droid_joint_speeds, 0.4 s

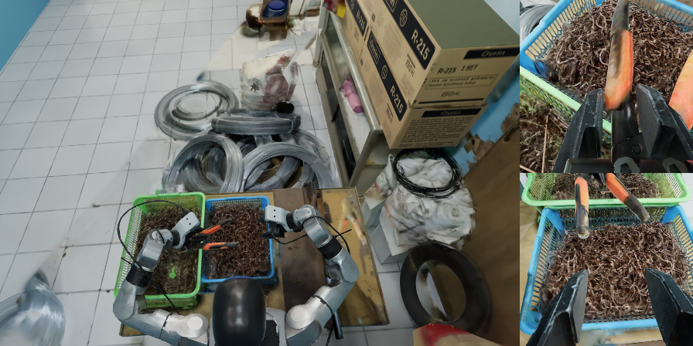R joints -70 -60 28 -2 47 46 68, 303 -50 166, 9 83 -55, 100 -8 3, 44. L joints -72 86 -40 -7 -64 52 -51, 315 141 131, 37 -66 -65, -86 -50 2, 23. Camera -99 -47 1057, 57 -1 -82, -6 -100 -3

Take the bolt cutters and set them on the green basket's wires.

[0.28, -0.20, -0.21, -0.07, 0.15, -0.01, -0.09, 0.44, 0.05, 0.09, 0.07, 0.00, -0.16, 0.12, 0.29, 1.00]
